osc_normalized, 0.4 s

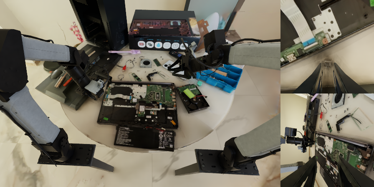R 343 -120 135, 22 80 -55, 9 -58 -81, 43. L 268 253 18, -14 -28 -95, -90 43 0, 23. Camera -77 -2 556, 57 5 -82, 5 -100 -3

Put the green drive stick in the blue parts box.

[0.041, 0.093, -0.018, -0.166, -0.054, 0.090, 0.11, 0.004, -0.006, 0.212, -0.014, -0.001, 0.000, 0.54]
